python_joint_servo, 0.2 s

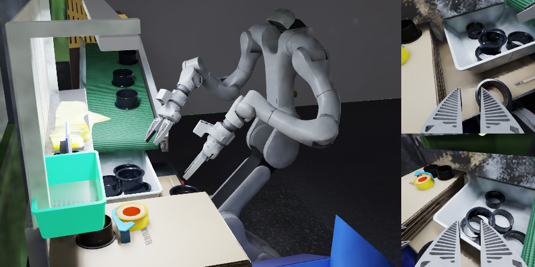R joints -82 -28 -5 -135 65 -79 -27, 527 -80 253, 64 38 -66, 46 -89 -7, 44. L joints 88 44 19 -141 -83 68 57, 437 116 175, 60 -18 -78, -41 -91 -10, 43. Camera 944 1695 945, -31 -89 -34, -94 33 0
right.servo_j([-1.429, -0.493, -0.090, -2.359, 1.135, -1.378, -0.468])
right.gripper.move(0.044)
left.servo_j([1.537, 0.763, 0.331, -2.455, -1.451, 1.179, 0.989])
left.gripper.move(0.043)

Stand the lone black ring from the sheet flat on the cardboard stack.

right.servo_j([-1.271, -0.507, -0.203, -2.215, 1.299, -1.378, -0.669])
left.servo_j([1.457, 0.793, 0.405, -2.392, -1.481, 1.143, 0.978])
